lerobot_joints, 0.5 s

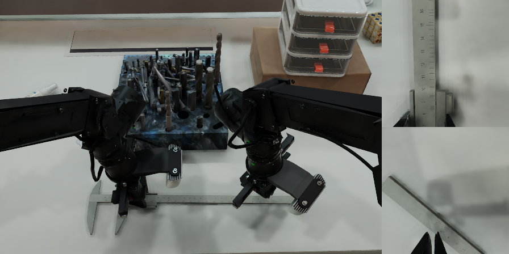R joints 31 112 81 -62 9 165, 314 -154 31, 2 -17 -99, -70 70 -13, 5. L joints -28 115 79 -46 15 64, 324 78 14, -3 -30 -95, -100 5 1, 29. Camera -124 13 718, 66 -4 -75, -5 -100 1
{"right_j1.pos": 31.4, "right_j2.pos": 112.3, "right_j3.pos": 81.3, "right_j4.pos": -61.8, "right_j5.pos": 9.0, "right_j6.pos": 164.7, "right_grip.pos": 6, "left_j1.pos": -28.0, "left_j2.pos": 114.7, "left_j3.pos": 79.1, "left_j4.pos": -45.7, "left_j5.pos": 14.9, "left_j6.pos": 63.9, "left_grip.pos": 34}

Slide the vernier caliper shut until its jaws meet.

{"right_j1.pos": 31.3, "right_j2.pos": 114.2, "right_j3.pos": 78.9, "right_j4.pos": -58.7, "right_j5.pos": 9.7, "right_j6.pos": 165.1, "right_grip.pos": 5, "left_j1.pos": -28.0, "left_j2.pos": 114.7, "left_j3.pos": 79.1, "left_j4.pos": -45.7, "left_j5.pos": 14.9, "left_j6.pos": 63.9, "left_grip.pos": 21}
